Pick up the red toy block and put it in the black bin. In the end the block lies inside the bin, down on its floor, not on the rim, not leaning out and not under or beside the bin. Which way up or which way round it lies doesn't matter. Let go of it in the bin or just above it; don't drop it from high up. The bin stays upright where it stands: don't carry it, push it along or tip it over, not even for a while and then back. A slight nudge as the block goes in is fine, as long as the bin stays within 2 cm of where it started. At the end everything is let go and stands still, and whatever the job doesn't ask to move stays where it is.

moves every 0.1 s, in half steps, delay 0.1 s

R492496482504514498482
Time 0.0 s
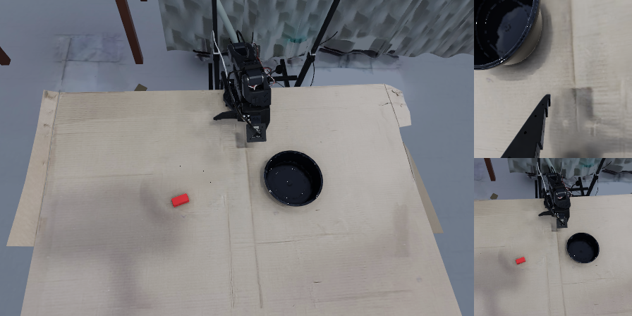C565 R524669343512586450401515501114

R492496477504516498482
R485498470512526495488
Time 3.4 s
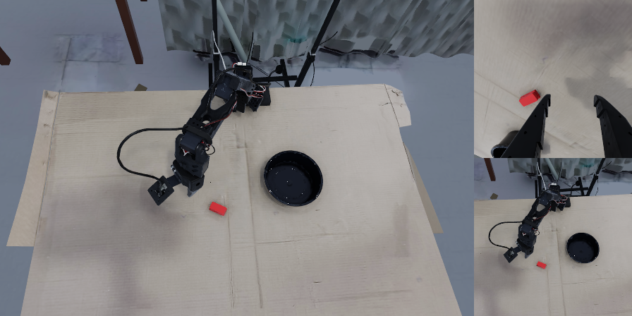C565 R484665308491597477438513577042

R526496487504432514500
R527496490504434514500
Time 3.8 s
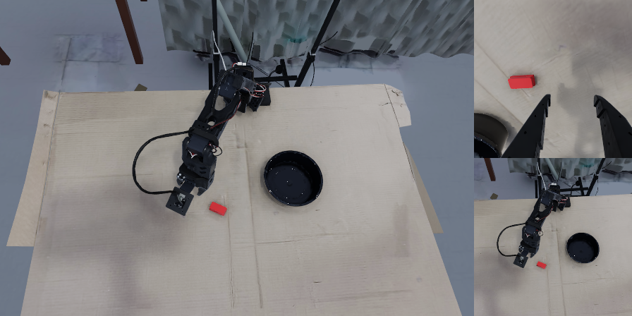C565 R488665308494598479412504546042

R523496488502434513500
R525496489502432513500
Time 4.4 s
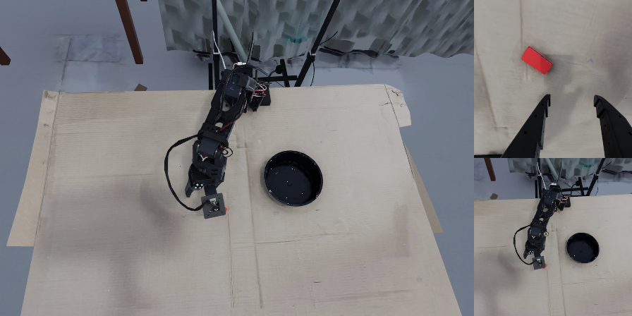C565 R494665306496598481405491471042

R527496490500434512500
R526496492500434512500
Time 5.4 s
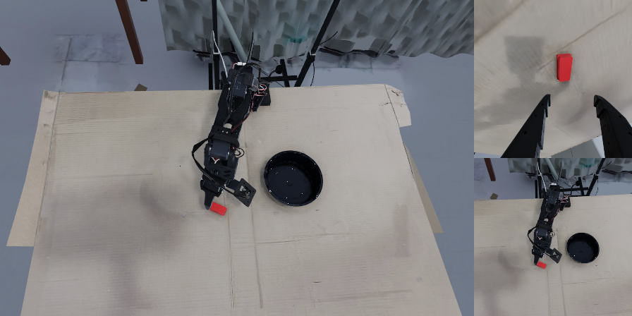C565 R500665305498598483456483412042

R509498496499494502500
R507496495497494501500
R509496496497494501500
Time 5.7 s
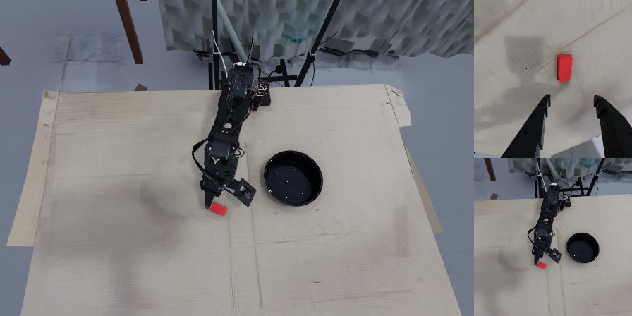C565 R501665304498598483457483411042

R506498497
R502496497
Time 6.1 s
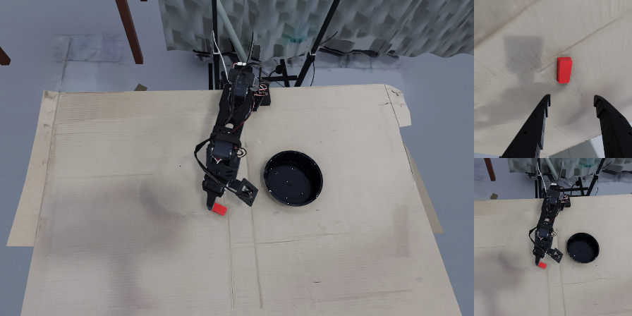C565 R501665304498598482458483411042

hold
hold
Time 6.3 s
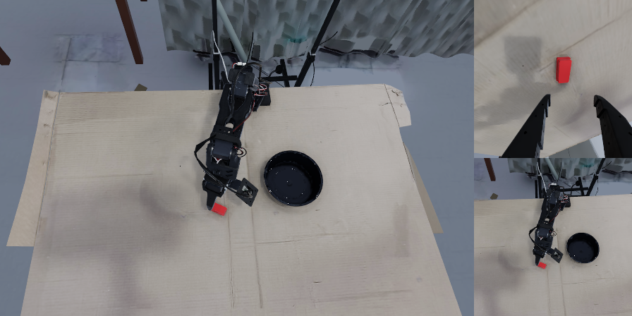C565 R501665304498598482459482411042

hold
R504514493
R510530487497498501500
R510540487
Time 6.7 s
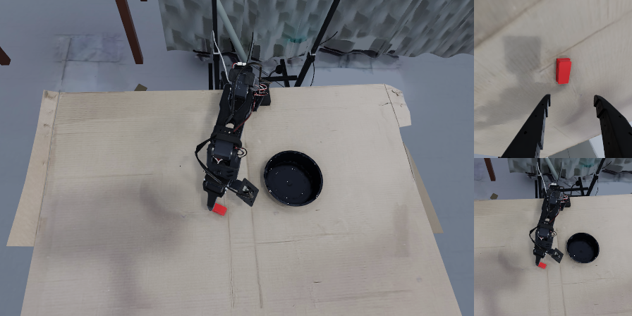C565 R502665303498598480460481411042

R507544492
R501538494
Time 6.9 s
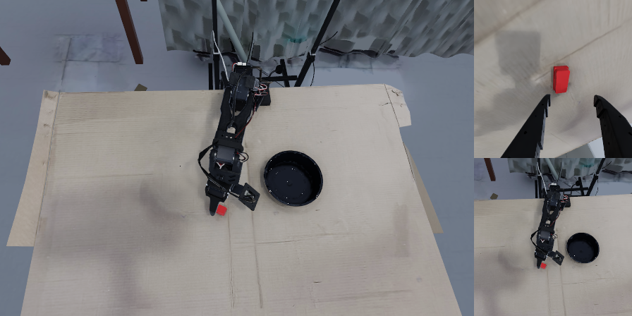C565 R503669302498598479461480410042

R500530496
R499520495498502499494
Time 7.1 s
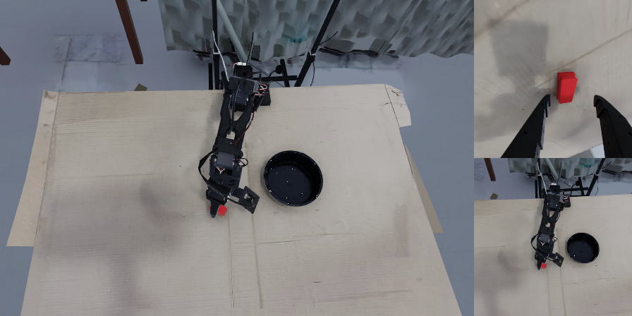C565 R503673302498598481461482410042

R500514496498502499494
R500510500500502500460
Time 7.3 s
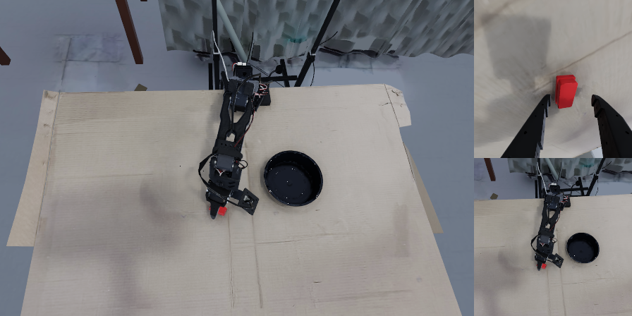C565 R503674301498598480461481410038

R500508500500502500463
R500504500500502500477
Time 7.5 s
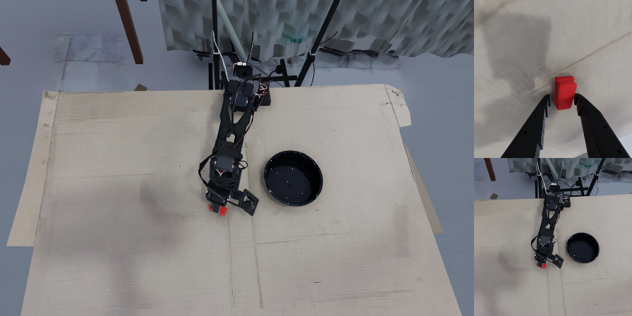C565 R503674301498598479461480410019

R500506500501502498485
R500506500501502498485
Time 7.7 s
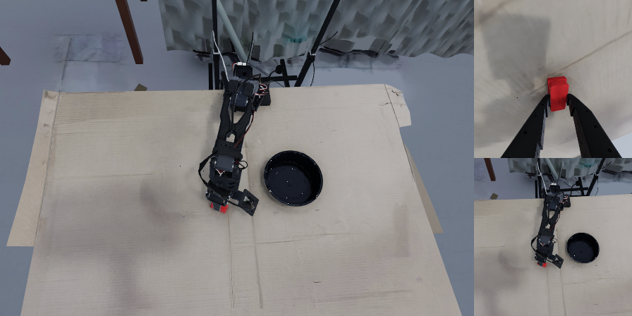C565 R503674300498598479461479410015

R500506500503502499485
R501488505
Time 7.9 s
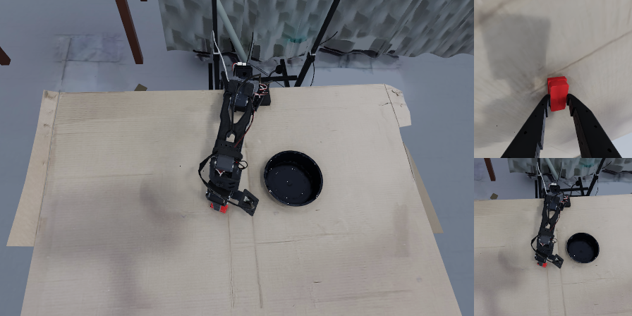C565 R503674300498598478461479410015

R501470510
R507446516500498500490
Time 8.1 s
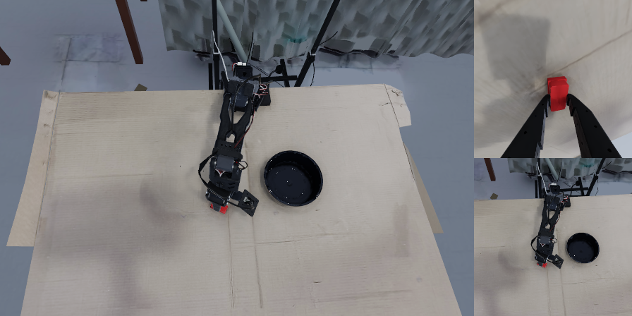C565 R503673301498598480461480410015

R514428515497496501490
R515444513
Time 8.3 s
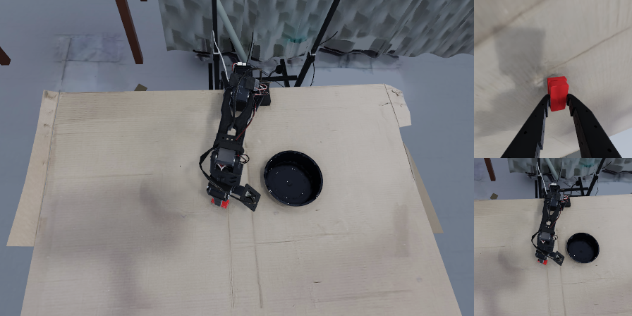C565 R504668303498598480462481410015

R512464507497496501490
R506482506
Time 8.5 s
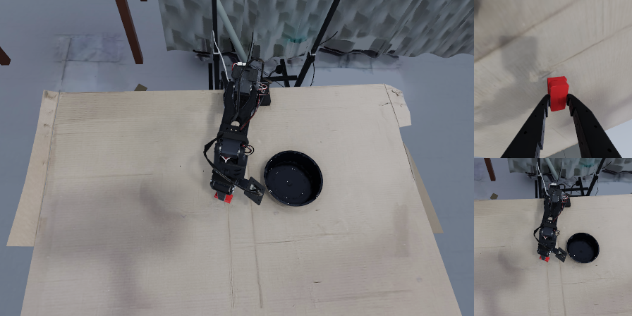C565 R505663304498598479463480409015

R502490501
R500494500
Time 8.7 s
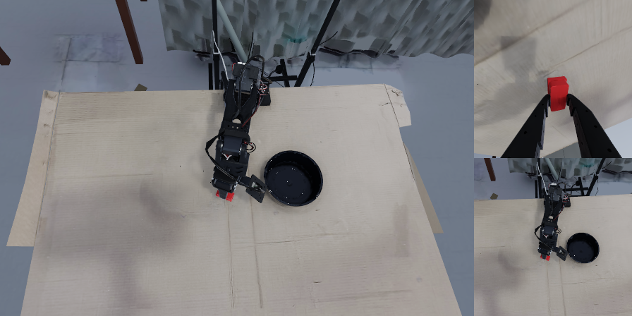C565 R506662304498598479463480409015

R500492500
R500494500
R500494500
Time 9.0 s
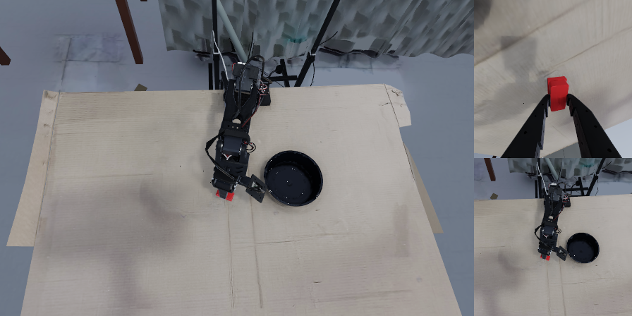C565 R506662304498598480463480409015

R500494500
hold
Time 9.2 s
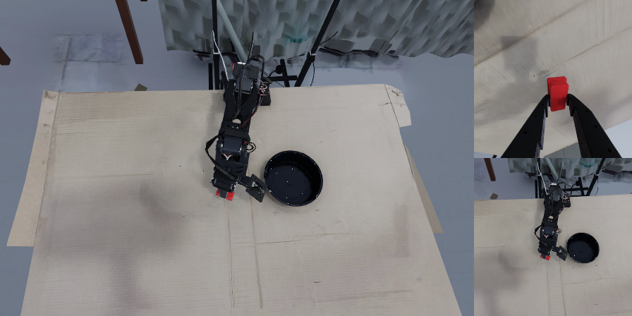C565 R506662304498598480463481409015

hold
hold
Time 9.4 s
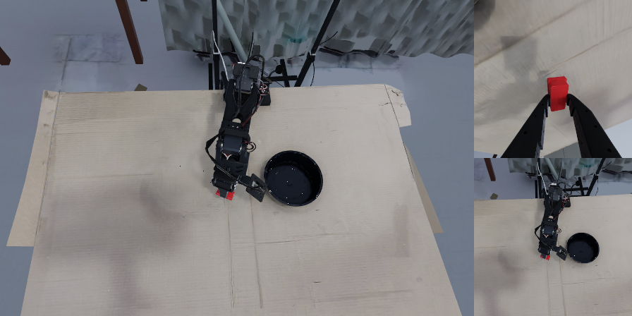C565 R506662305498598480463481409015

hold
R521492508500508496490
R540486514501518494490
R568484523503528490490
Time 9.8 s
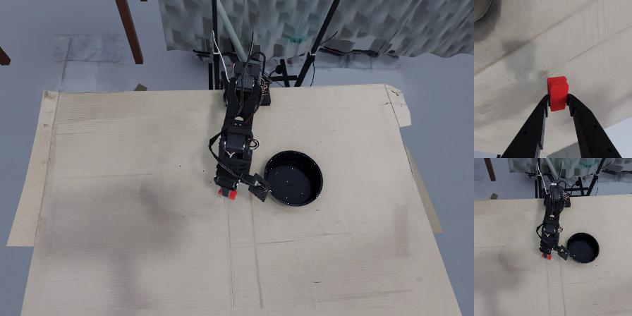C565 R509660305499598479459481411015

R587484529505536487490
R603492534505536487490
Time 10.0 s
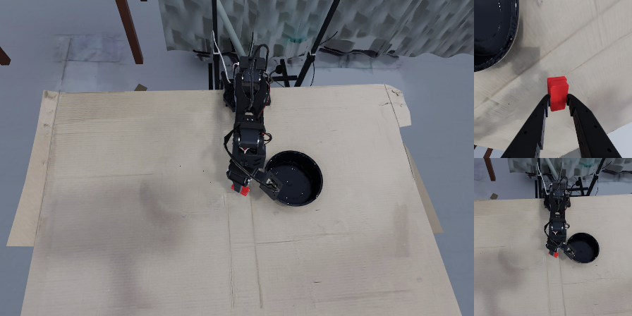C565 R517659308501598480447484417015

R608502537508538486490
R600514535509532489490
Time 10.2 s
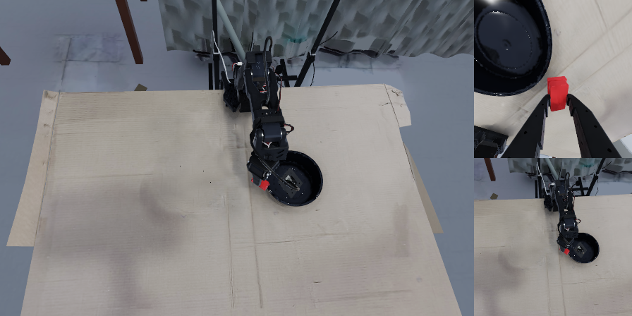C565 R528658311504598483433490426015

R590524529507528492490
R565540524507522495490
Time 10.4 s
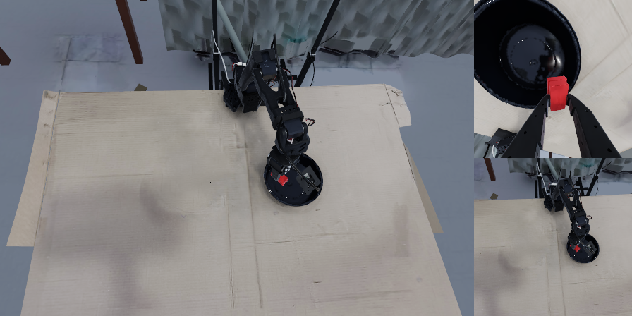C565 R538659315506599485424494435015

R547550515504516498490
R525550510503510499490
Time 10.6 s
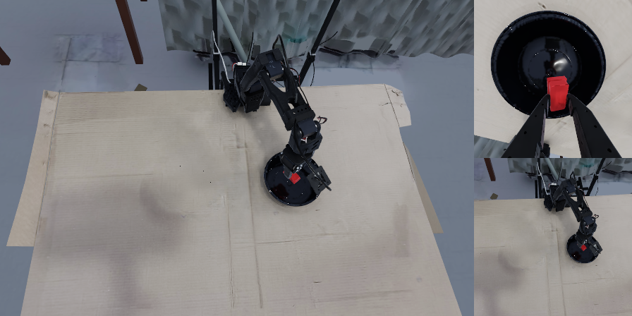C565 R544662317507599486420497441015

R511546504
R501536503
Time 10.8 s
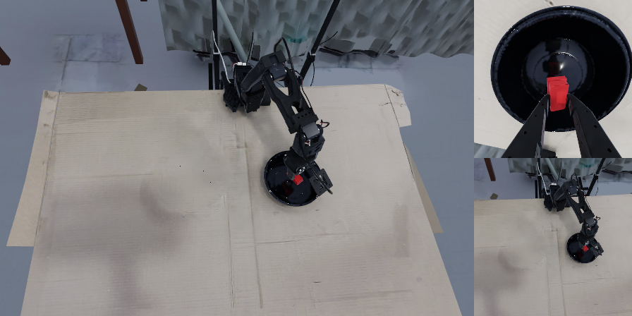C565 R547667318507599486418498442015

R499528502
R500516500
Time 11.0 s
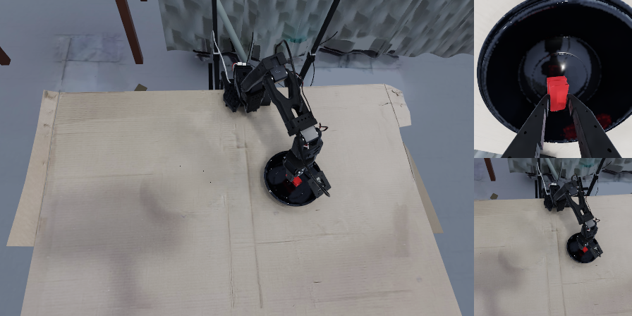C565 R547669318507599486418498442015

R499510502
R499508502
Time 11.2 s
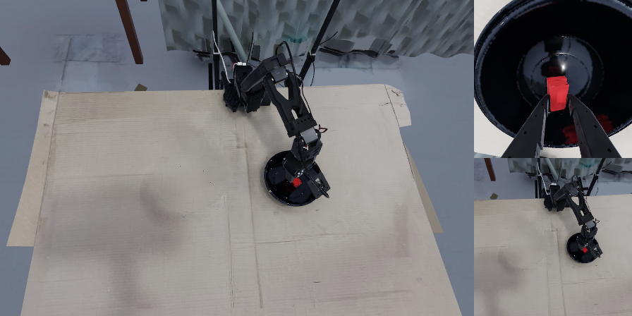C565 R547670318507599486418498442015

R500506500
R500506500
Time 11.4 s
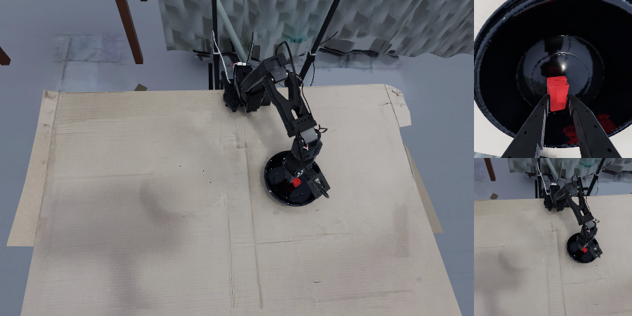C565 R547670318507599486418498442015

R500506500
R500504500
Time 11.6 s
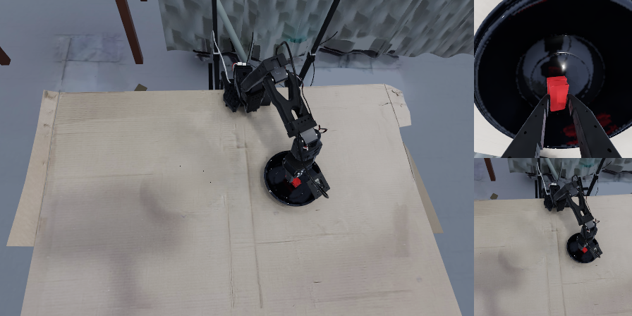C565 R547671318507599487418498442015

hold
hold
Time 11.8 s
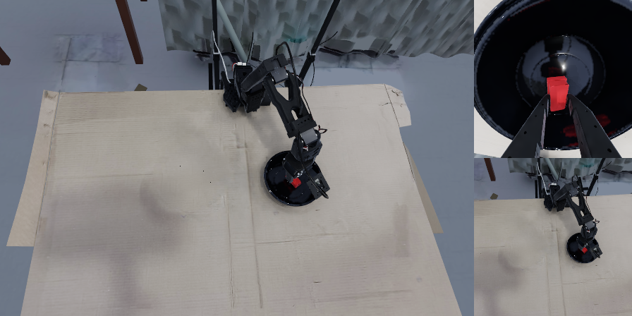C565 R547671318507599486418498443015

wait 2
R500500500502500501514
R502500501502500501513
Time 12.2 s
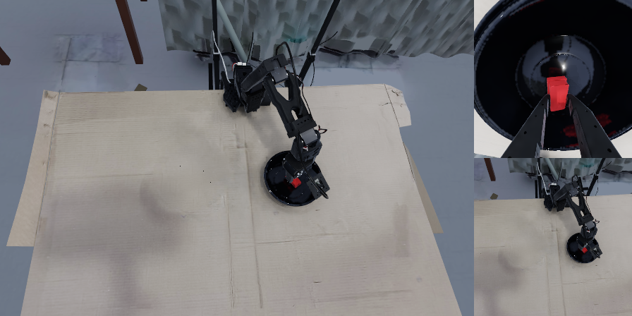C565 R547671318507599487418498443015

R502496504502500501516
R504488505500498500508
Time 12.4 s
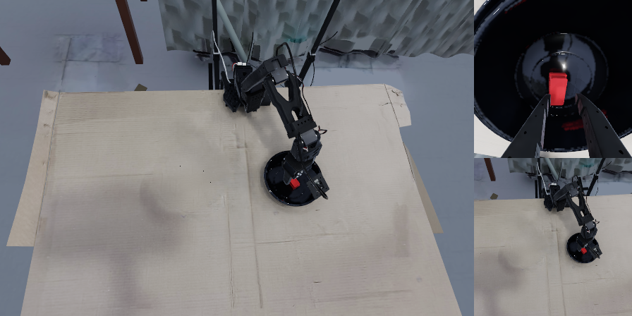C565 R547672318507599487418498443026

R501454505498498499508
R496422507500500500505
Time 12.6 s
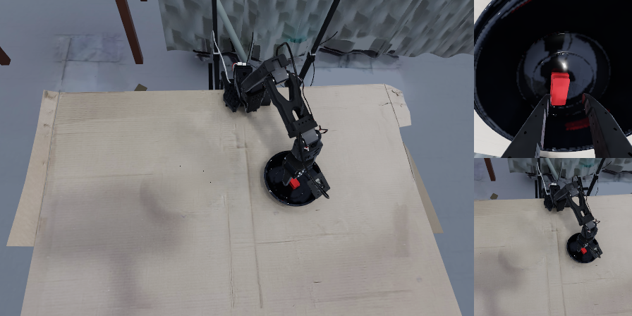C565 R547670319506599489418498442032

R500414500497500498513
R499426502497500498511
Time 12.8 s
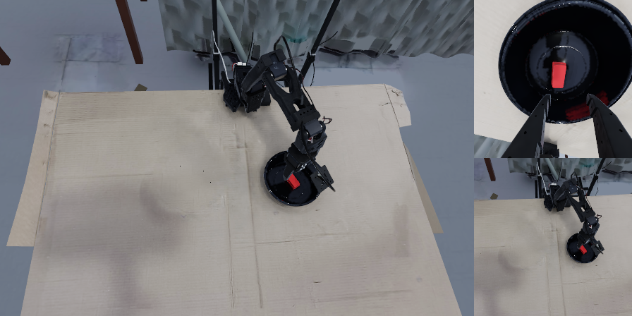C565 R547662320506599489419498442037

R499458502497500498507
R500484500
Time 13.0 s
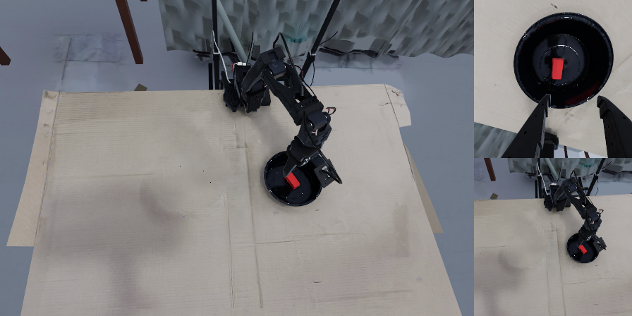C565 R547656320506599488419498442045

R499494502
R499494502
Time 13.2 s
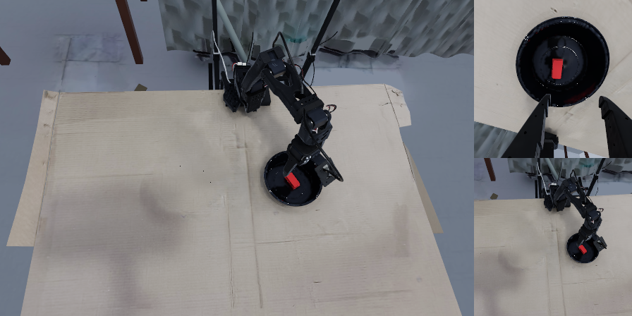C565 R547656320507599488419498442046

R500494500
R500494500
R499496502
hold
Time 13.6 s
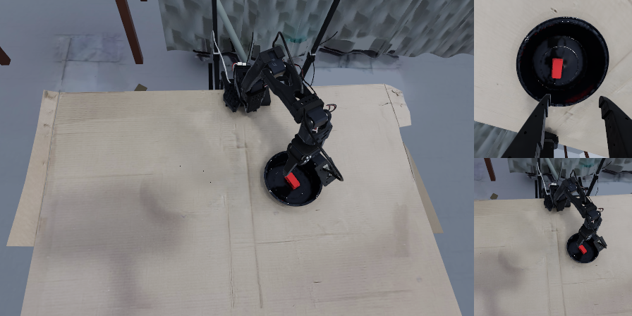C565 R547655320507599488419498442046

hold
hold
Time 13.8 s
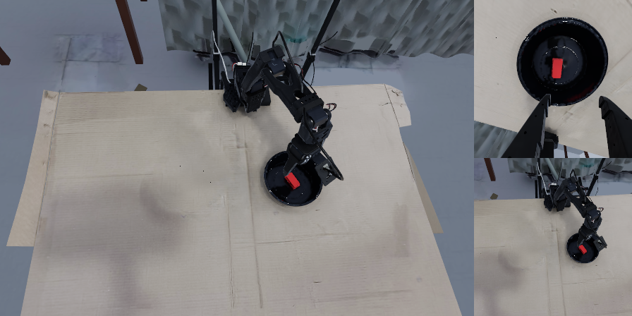C565 R547655320507599487419498442046

hold
hold
